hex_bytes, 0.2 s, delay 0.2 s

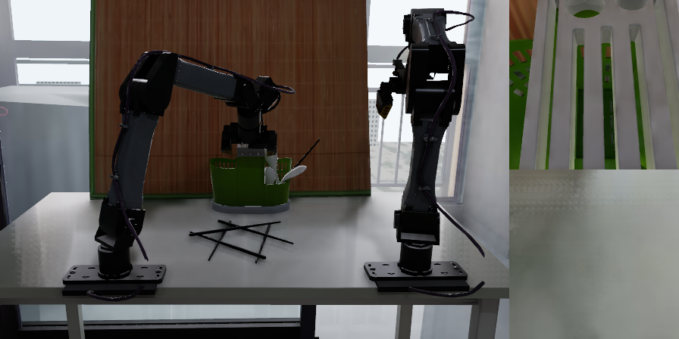R 371 187 1228, -3 90 44, 100 2 2, 93. L -16 303 1337, -1 71 70, 100 3 -2, 92. Camera 483, 0 26 97, 100 0 0

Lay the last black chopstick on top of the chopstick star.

8008008008008008000008AD8297047F480F81C000
